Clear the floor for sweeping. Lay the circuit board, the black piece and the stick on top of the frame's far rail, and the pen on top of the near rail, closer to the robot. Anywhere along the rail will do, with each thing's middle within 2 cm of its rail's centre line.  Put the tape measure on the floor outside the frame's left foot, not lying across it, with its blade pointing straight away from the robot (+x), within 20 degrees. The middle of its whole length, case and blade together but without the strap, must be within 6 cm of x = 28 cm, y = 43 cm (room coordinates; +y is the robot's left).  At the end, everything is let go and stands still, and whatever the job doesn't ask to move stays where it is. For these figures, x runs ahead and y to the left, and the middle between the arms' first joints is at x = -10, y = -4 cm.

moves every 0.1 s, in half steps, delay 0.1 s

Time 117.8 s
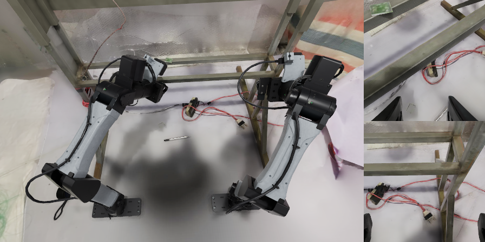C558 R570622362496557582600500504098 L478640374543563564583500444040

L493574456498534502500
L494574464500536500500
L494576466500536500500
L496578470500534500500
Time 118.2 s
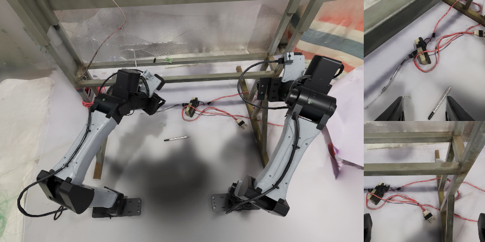C558 R570622362496557582600500504098 L475654369551565555574499432038

L498578472500534500500
L499578474502534498500
L499578478500532498500
L499580478498530498500
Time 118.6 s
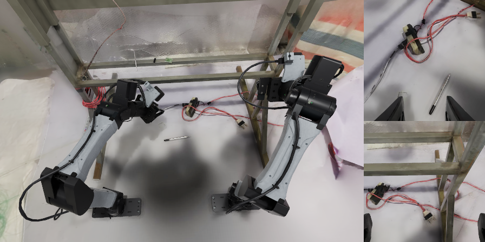C558 R570622362496557582600500504098 L473668368558567547564498423038

L501584480496528498500
L503574482496522498500
L499578480496524498500
L495580480498524498500
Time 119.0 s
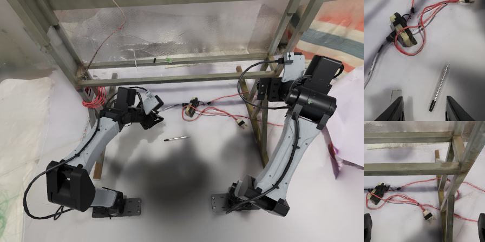C558 R570622362496557582600500504098 L472680367563567539555497417038

L493592478498526498500
L497572476496522498500
L498570472498524496500
L495570474502524494500
